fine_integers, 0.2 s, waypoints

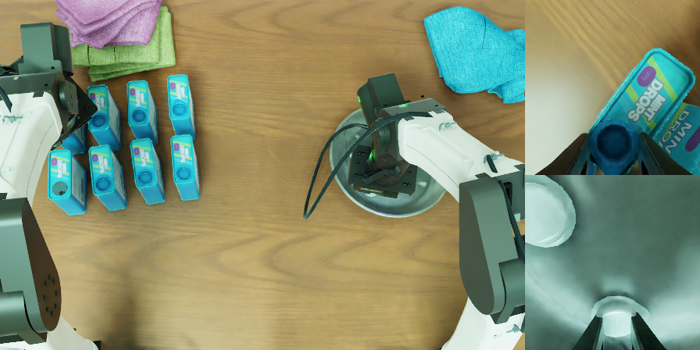R 319 -170 19, -2 -1 -100, -19 -98 1, 16. L 397 342 105, 29 30 -91, 70 -71 -1, 29. Camera 28 38 915, 33 -2 -94, 0 -100 2
31948,-17010,1859,31196,-2977,-355,1579,39694,34163,10450,-26956,-11052,-5782,2946

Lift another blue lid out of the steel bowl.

31940,-17013,1847,31196,-2977,-356,647,39693,34162,10452,-26956,-11053,-5793,2076
